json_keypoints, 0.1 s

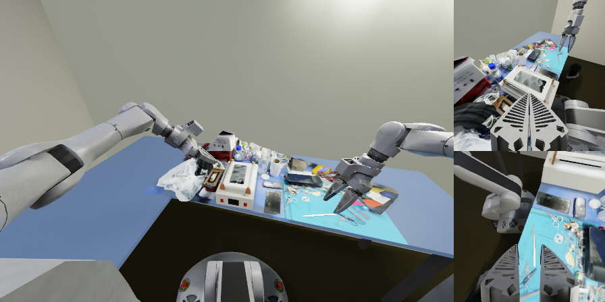R 250 -408 89, -3 34 -94, 100 7 -1, 60. L 400 88 201, 21 -68 -71, -96 -29 0, 0. Base. Camera -237 25 630, 86 1 -51, 1 -100 0
{"right": {"points": [254.1, -449.1, 202.0, 210.6, -410.9, 89.5, 290.1, -405.3, 89.0]}, "left": {"points": [375.4, 169.1, 285.6, 390.4, 85.0, 200.7, 409.6, 90.8, 200.7]}, "base": [0.0, 0.0, 0.000]}

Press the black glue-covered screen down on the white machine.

{"right": {"points": [256.3, -448.8, 200.8, 227.2, -409.7, 88.2, 278.2, -406.1, 87.9]}, "left": {"points": [377.3, 165.7, 283.7, 392.7, 81.5, 199.0, 411.8, 87.3, 199.0]}, "base": [-0.1, 0.1, 0.000]}
